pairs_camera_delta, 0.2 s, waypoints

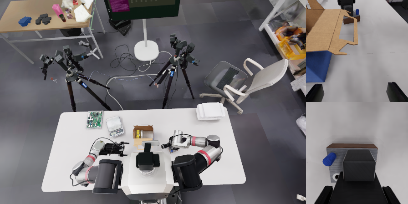R 190 381 1305, 2 42 91, -35 -85 40, 64. L -227 422 1282, 89 18 42, 1 91 -42, 87. Camera 1442, -1 -42 -91

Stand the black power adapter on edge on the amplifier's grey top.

R: position x=-1 y=+3 z=+7 rotation rx=-0.1 ry=-0.1 rz=+0.0 grip=-41 | L: position x=+0 y=+0 z=+0 rotation rx=+0.0 ry=+0.0 rz=-0.1 grip=+1
